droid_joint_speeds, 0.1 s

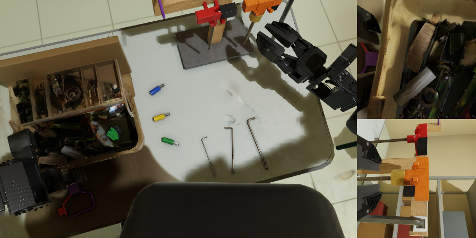R joints -61 -71 122 -90 -69 -63 -2, 482 -288 143, 84 54 1, 54 -84 -1, 22. L joints -33 90 -66 -129 133 28 55, 226 327 1, 2 0 -100, 17 -98 1, 46. Camera 156 24 780, 23 -5 -97, -23 -97 0

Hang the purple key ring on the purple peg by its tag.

[0.00, 0.00, 0.00, 0.00, 0.00, 0.00, 0.00, 0.72, 0.02, -0.05, -0.02, 0.05, -0.05, -0.01, -0.02, 0.44]
